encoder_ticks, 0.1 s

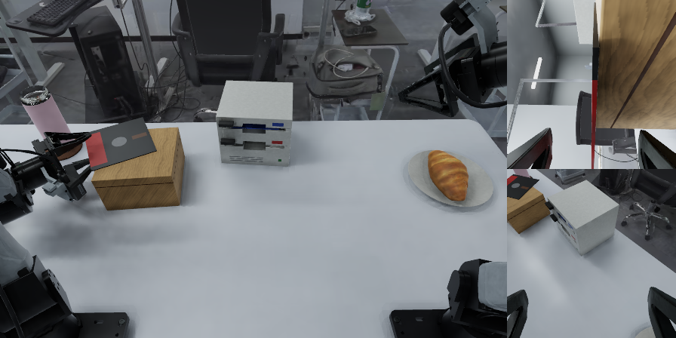R joints -16 66 70 -61 -49 -49, 276 -256 291, 55 63 -54, 75 -66 0, 96. L joints 36 121 34 77 86 99, 351 358 95, 64 -77 -1, -2 0 -100, 67. Camera -178 0 563, 70 1 -71, 0 -100 -2
1867,2796,2845,1352,1488,1493,96,2456,3420,2434,2920,3030,3180,67

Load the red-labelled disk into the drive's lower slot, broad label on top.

1869,2796,2841,1350,1488,1496,97,2456,3420,2434,2920,3030,3180,66
